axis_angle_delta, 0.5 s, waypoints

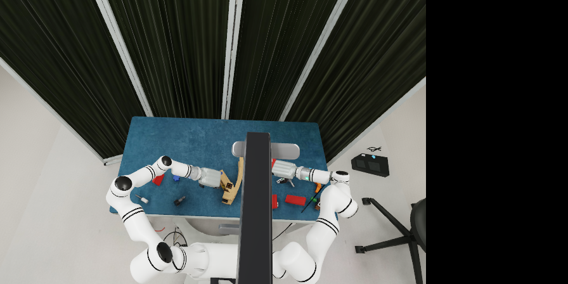R 395 -263 131, -26 10 -96, 40 92 -1, 44, tips -10 70 133, -8 135 140, -15 90 84, -33 89 79, -52 94 76. L 341 79 139, -8 12 -99, 1 -99 -12, 44, tips -7 60 136, -5 125 144, 5 84 86, 23 85 82, 42 91 79. Camera -11 51 1268, 48 1 -88, 4 -100 1

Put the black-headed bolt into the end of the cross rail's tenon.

right position: 0.0 0.0 0.0; gripper: 5.0; thumb: 0.0 0.1 0.0; index: 0.0 -0.1 0.0
left position: -3.9 5.2 -1.3; rotation: 0.31 -0.25 -0.92 22.2; gripper: 4.2; index: 0.0 0.0 0.0; middle: 0.0 0.0 0.0; ring: 0.0 0.0 0.0
